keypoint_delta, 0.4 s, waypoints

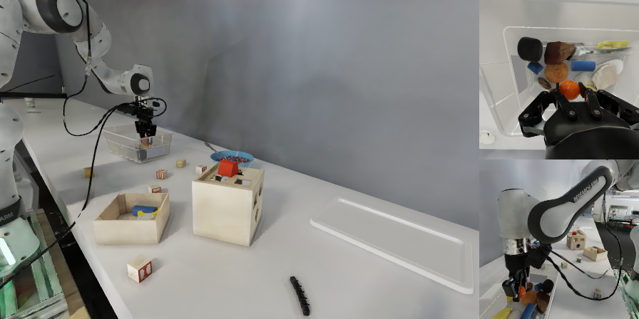R -442 298 1109, -3 100 0, -81 -2 59, 49. Camera 357, 1 32 95, 100 -4 0

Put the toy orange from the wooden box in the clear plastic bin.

R495515504476499525541502479
